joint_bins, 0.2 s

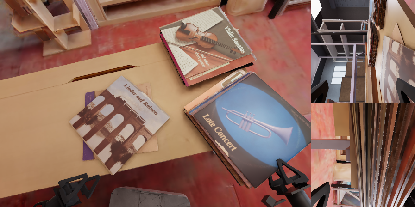R joints 35 -40 -7 78 72 33 -42, 362 -496 16, 88 46 -11, 10 5 99, 90. L joints -42 47 -23 -116 -76 -3 -32, 250 123 119, 71 -70 -1, 0 0 -100, 89. Camera 280 -152 725, 37 14 -92, 11 -99 -10

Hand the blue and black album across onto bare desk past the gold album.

130 127 128 126 129 129 123 255 128 128 128 128 128 128 128 253
